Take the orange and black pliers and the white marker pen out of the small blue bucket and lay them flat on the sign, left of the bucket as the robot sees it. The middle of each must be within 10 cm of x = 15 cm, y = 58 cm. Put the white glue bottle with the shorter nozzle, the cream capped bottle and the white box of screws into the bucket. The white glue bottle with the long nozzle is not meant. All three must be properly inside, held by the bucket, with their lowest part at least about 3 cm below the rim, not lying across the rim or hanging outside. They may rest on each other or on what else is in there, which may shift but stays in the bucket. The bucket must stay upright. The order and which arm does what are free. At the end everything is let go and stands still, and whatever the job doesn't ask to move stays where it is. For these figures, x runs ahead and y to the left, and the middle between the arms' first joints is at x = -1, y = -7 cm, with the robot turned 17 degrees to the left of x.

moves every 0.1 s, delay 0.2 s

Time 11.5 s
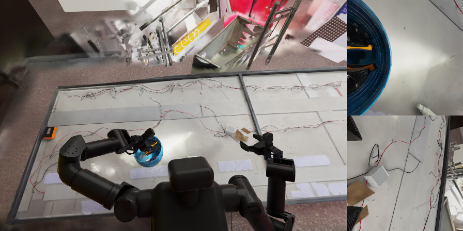C562 R614769353466561571591502542103e610738229 L467791344551584519547492412035e387679289

L500484501502500496490
L501482502502500497490
L501482502
L501482502501500497490
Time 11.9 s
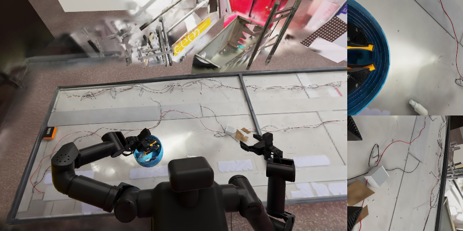C562 R614769353466561571591502542103e610738229 L466785345557579523547492412035e383680281

L502482502502500497490
L500484502502500498490
L502483501500500500490
L504483502498500502490
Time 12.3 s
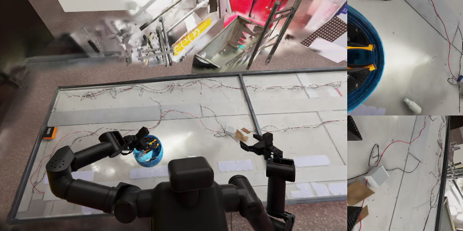C562 R614769353466561571591502542103e610738229 L466779345559577524547492412035e381680277

L506481504499501503490
L506481505499501503490
L505482503499500503490
L505482503499501504490
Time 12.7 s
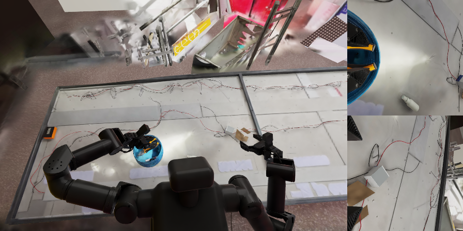C562 R614769353466561571591502542103e610738229 L467774345556580522547491412035e382677278

L506482503498501503490
L505486503
L502487502499500504490
L502486500497500506490
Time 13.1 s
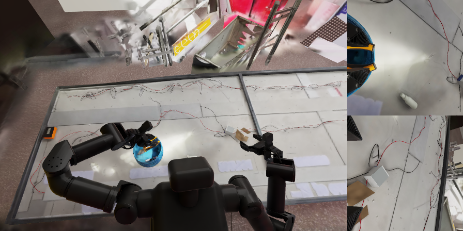C562 R614769353466561571591502542103e610738229 L468768346553583520547491412035e384672281

L504481501498501506490
L503482502498501505490
L502482502497501505490
L502485502498501505490
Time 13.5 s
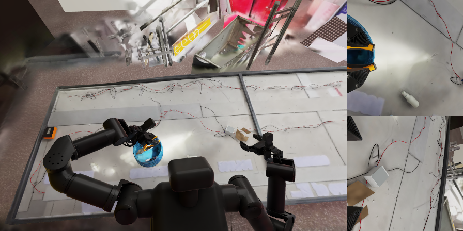C562 R614769353466561571591502542103e610738229 L469763345546587516548490413035e387666284

L502485501498500505490
L501484499497500505490
L502482500498501505490
L502482500498501505490
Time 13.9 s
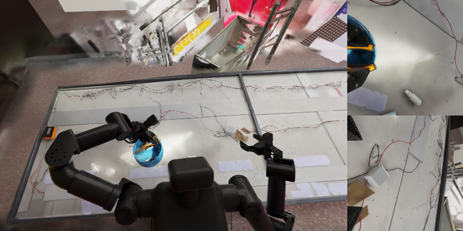C562 R614769353466561571591502542103e610738229 L469758345540591512549490413035e392659288

L501486500498500504490
L501492501
L501497501
hold
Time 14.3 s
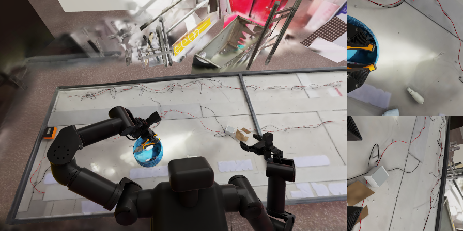C562 R614769353466561571591502542103e610738229 L470753344535593509549490414035e396653290

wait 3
L499500504500499499490e499501500
L493503515500497497490e498505501
L485510529500493495490e496511503
L471518540500489494490e494517504
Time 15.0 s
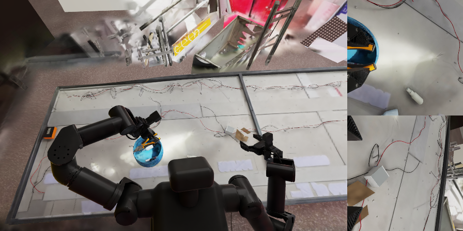C562 R614769353466561571591502542103e610738229 L469752346535593509550490414035e396653290

L457526546499488493490e492521504
L439535547499487494490e492525504
L421544541499486497490e491528503
L406552527498487500490e490530501
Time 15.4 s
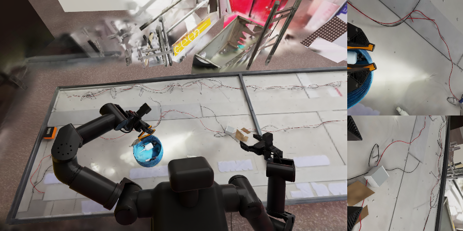C562 R614769353466561571591502542103e610738229 L457759364542590515560486421035e394659292

L395556512498489503490e490530499
L389557494496491506490e491529497
L388553477494494508490e492527496
L395547465493496509490e493525495
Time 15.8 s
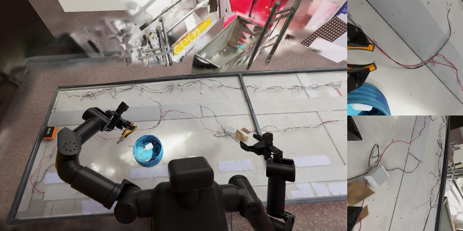C562 R614769353466561571591502542103e610738229 L420777375538590521571486431035e391670292

L406539457492498509490e493522494
L423529456492499508490e494518494
L442520463493499507490e496513494
L466512475495500504490e497508496
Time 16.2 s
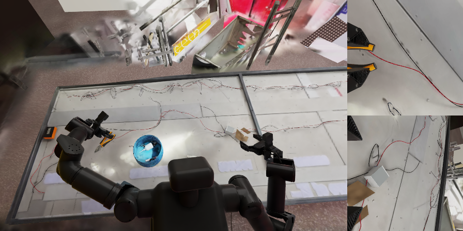C562 R614769353466561571591502542103e610738229 L380794363526595514575489435035e388679291

L487505488e499503498
L497502496
L499501498
hold
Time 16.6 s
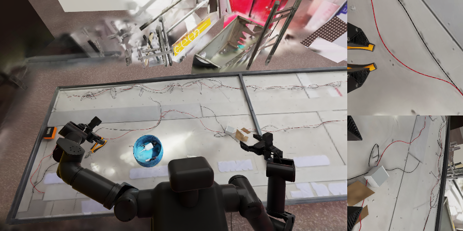C562 R614769353466561571591502542103e610738229 L368797356521597509576490435035e387682290

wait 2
L500506499
L500511499
L500514499
L500513499
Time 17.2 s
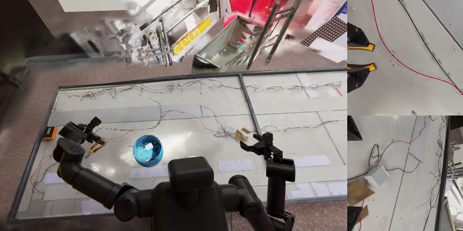C562 R614769353466561571591502542103e610738229 L368799355521597509575489435035e387683290

L500512499
L500511499
L500508500
L500507500
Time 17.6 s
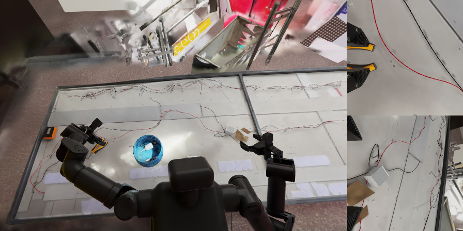C562 R614769353466561571591502542103e610738229 L368803355522597509575489435035e388686292

L500507501
L500507500
L500507500
L500506500
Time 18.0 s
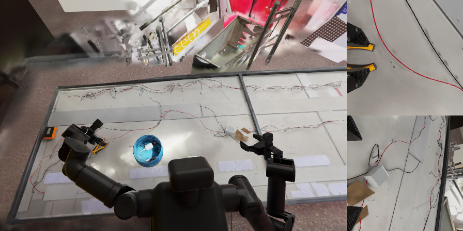C562 R614769353466561571591502542103e610738229 L368806355522597509575489435035e389688293

L500505501
L500505501
L500505501
L500505500
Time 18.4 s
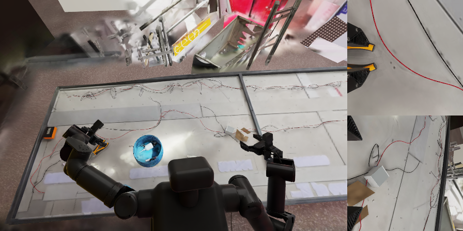C562 R614769353466561571591502542103e610738229 L368808355521597509575489435035e390690293

L499505500
L499505500
L500505500
L501505500
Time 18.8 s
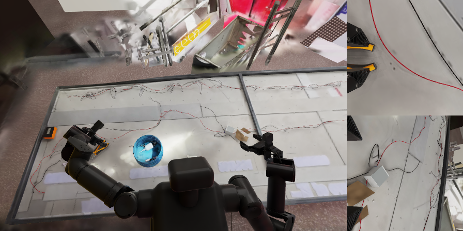C562 R614769353466561571591502542103e610738229 L368810355521597509575489435035e390692294

L500505501
L500504501
L500502500
hold
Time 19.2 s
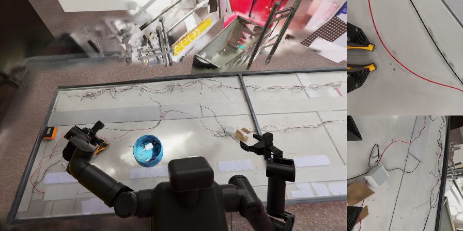C562 R614769353466561571591502542103e610738229 L368812355521597509575489435035e391693295

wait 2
L500500501501500500532
L500500500501500500532
L500500499500500500529
L500501499500500500514
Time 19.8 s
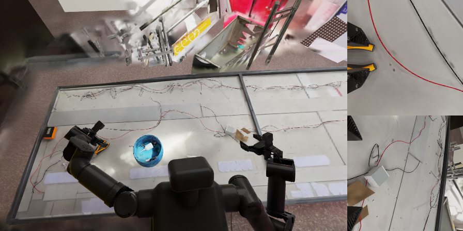C562 R614769353466561571591502542103e610738229 L368812355521597509575490435044e391694295

hold
hold
hold
hold
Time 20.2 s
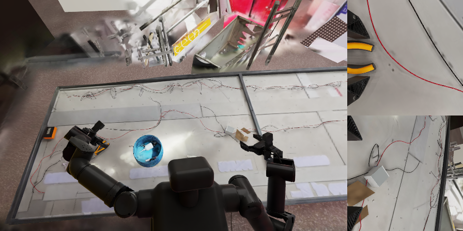C562 R614769353466561571591502542103e610738229 L368812356521597510575490435066e390693294

L500495498
L500488499
L499486500
L499485501
L500485500
L500485501
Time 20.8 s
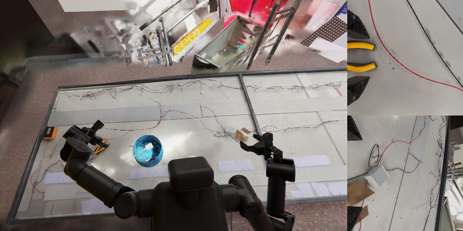C562 R614769353466561571591502542103e610738229 L368808355521597510575490435066e389690293

L500491501
L500497500
L500500498
L500500498
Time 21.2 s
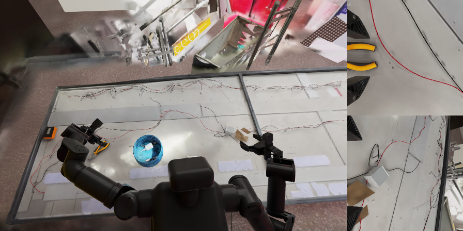C562 R614769353466561571591502542103e610738229 L368804356521597510575490435066e388687292

L500500498
L500500498
L500500498
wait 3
L504500501e501499501
L513497505500501499500e501495502
L526491512501502497500e502491503
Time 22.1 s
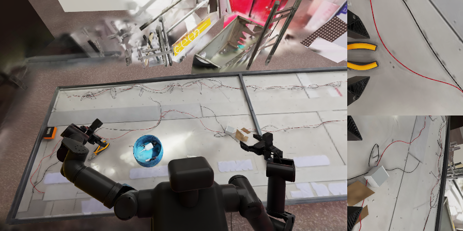C562 R614769353466561571591502542103e610738229 L368804355521597510575490435066e388686292

L540485518502504496500e503485505
L551479520502505496500e504480505
L560473520501506496500e505476504
L567466518502508495500e505473503
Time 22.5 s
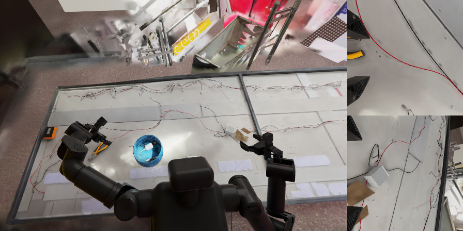C562 R614769353466561571591502542103e610738229 L380801358525596509573487433066e389682293

L571461513502510496500e506469501
L570458504501511497500e507466499
L568456496501511499500e507464497
L563456487501512501500e508463493
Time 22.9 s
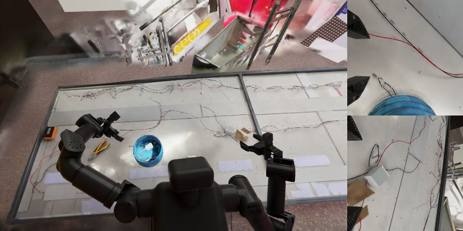C562 R614769353466561571591502542103e610738229 L406789361532595505564483425066e391672293

L557457478501513502500e508463490
L548460471500513504500e508464487
L539464465500513506500e508466485
L531469463501513507500e508468484
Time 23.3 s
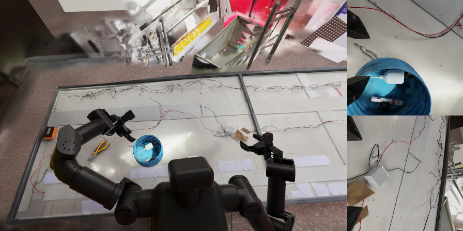C562 R614769353466561571591502542103e610738229 L430774353531595499551483416066e393658290

L521474461501512508500e508471482
L513478463500510508500e507475482
L508482467500508507500e506479484
L503487473501507506500e506483485
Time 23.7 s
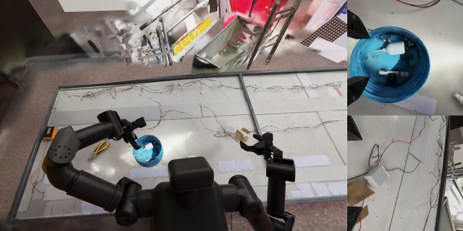C562 R614769353466561571591502542103e610738229 L440763337520598494538487408066e396647284

L500491479501505505500e504487488
L499494488501503504500e503492493
L500497496e502497498
hold
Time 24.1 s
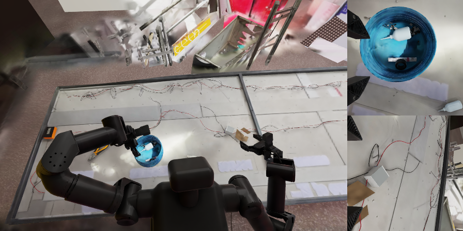C562 R614769353466561571591502542103e610738229 L441759326512599493531490405066e398641279

hold
hold
hold
hold
hold
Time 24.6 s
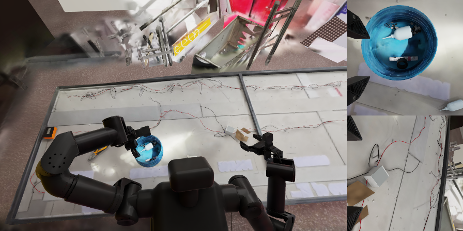C562 R614769353466561571591502542103e610738229 L441758326511599494530490405066e398640279

hold
hold
hold
hold
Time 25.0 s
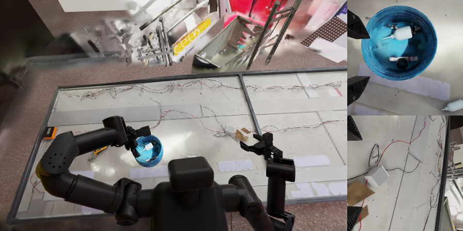C562 R614769353466561571591502542103e610738229 L441758326511599494530491405066e398640279

L501506500499500500460
L502512500499500500460
L503515499498500500467
L503516499498500500485
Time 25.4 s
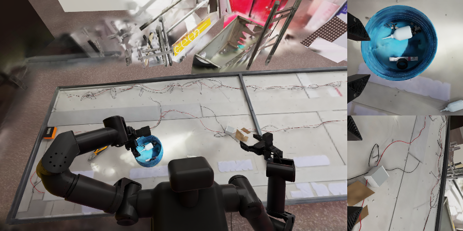C562 R614769353466561571591502542103e610738229 L441759326511599493530490405050e398640280

L503515499498500501495
L503515498
L503515499
L502516499498499500500
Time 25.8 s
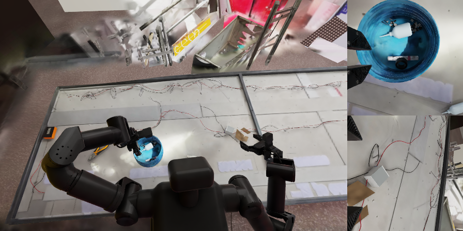C562 R614769353466561571591502542103e610738229 L442765325510599491530489405026e400642285

L503516499
L503516499498500500500
L503516498
L502516499498500501500
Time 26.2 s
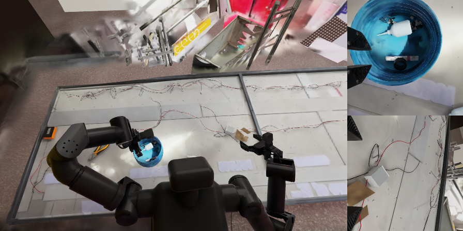C562 R614769353466561571591502542103e610738229 L443771325509599490531487406026e401645290

L502513499
L502513500
L503514499498500500500
L503515499
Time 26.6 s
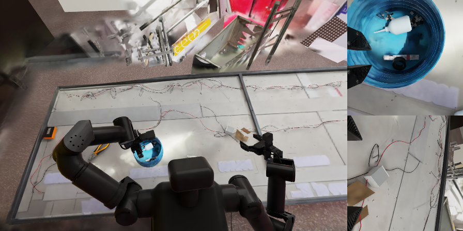C562 R614769353466561571591502542103e610738229 L444776325508599488531486406026e403648295

L503516499498500501500
L502516499
L503516499
L503516499498499500500
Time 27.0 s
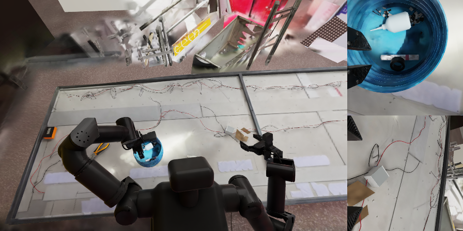C562 R614769353466561571591502542103e610738229 L445782325507599486531484406026e405651300

L503513498
L502513499
L502515498499500500500
L502516498
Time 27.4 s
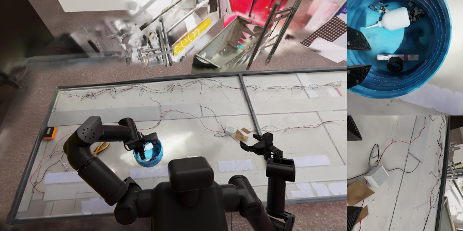C562 R614769353466561571591502542103e610738229 L446787324507599484532483407026e407655304

L502516498
L502515499499500501500
L502514499
L502513498
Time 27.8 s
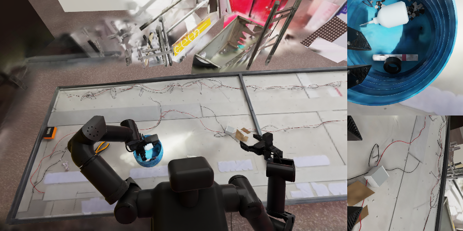C562 R614769353466561571591502542103e610738229 L447793324507598484532482407026e408658307

L501512498499500500500
L501510499
L501509500
L501508499
